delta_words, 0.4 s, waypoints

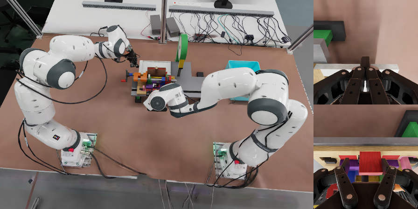R 9 941 515, 0 79 62, -100 -1 2, 64. L -141 969 751, 32 95 0, 2 0 100, 1. Camera 1113, 1 91 41, 100 -1 0

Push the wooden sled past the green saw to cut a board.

R right 30 down 2 cw 1 tipright 1 L right 30 down 1 away 4 tipaway 0 close 1
